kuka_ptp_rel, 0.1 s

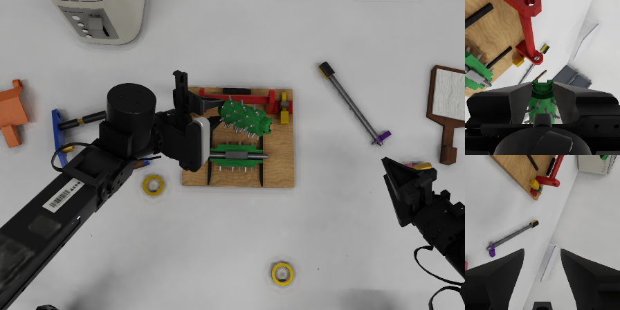R joints -3 45 39 -26 -26 64, 279 -244 178, 77 39 -50, 36 38 85, 45. L joints -25 94 61 1 27 72, 389 31 148, 49 -73 -48, 69 -2 73, 27. Camera 160 5 759, 24 0 -97, 2 -100 0

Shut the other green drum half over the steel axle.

R: PTP_REL {A1 -1.82, A2 -1.84, A3 0.50, A4 -3.76, A5 1.58, A6 -1.36}
R: GRIP(45.7)
L: PTP_REL {A1 -0.92, A2 0.76, A3 2.18, A4 -4.17, A5 -1.91, A6 -1.20}
L: GRIP(0.3)
